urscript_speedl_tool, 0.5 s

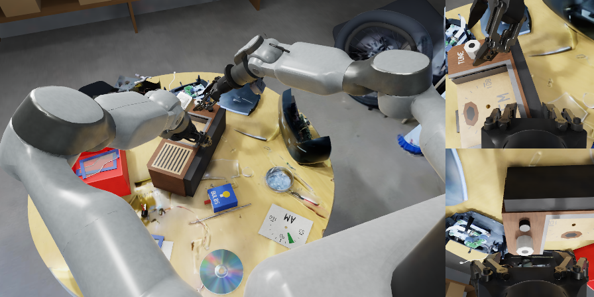R -79 754 793, -64 73 23, -34 0 -94, 89. L -58 793 653, 31 85 42, 81 0 -59, 45. Camera 891, 0 79 62, 100 0 0

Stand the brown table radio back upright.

speedl(in_tool([0.016, 0.000, 0.019, 0.00, 0.00, 0.00]), a=5) # right
rq_move(0) # right
speedl(in_tool([0.000, 0.000, 0.000, 0.00, 0.00, 0.00]), a=5) # left
rq_move(255) # left
